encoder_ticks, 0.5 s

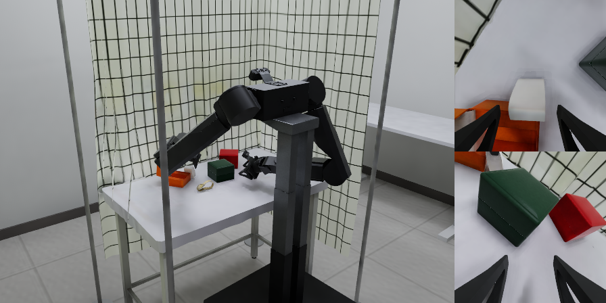R joints 26 5 21 -111 32 -1 22, 288 -91 62, 90 15 -40, 34 -82 46, 52. L joints 43 -27 -60 82 43 -11 -66, 484 97 75, 27 -24 -93, -82 -56 -10, 66. Camera -1073 1159 834, 72 -61 -34, -64 -76 0
2348,2102,2284,783,2417,2038,2293,52,2540,1735,1362,2984,2540,1921,1296,66

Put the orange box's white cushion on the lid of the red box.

2348,2102,2284,783,2417,2038,2293,52,2535,1781,1341,2890,2518,1904,1345,68
